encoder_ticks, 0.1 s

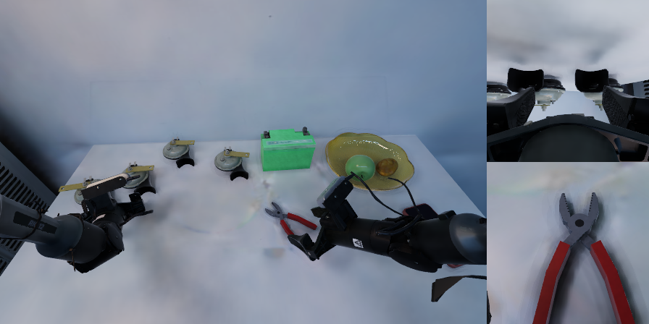R joints 21 92 -22 -37 -30 19, 277 -110 56, 52 53 -67, 70 -71 -2, 89. L joints -3 102 -23 -35 -46 8, 355 366 52, 76 36 -55, -43 90 1, 85. Camera 12 24 548, 70 1 -72, -2 -100 -4
2287,3098,1802,1626,1709,2261,89,2013,3213,1787,1653,1528,2139,85

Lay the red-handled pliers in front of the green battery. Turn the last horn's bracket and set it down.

2298,3069,1793,1611,1762,2292,90,2050,3207,1823,1694,1504,2109,85
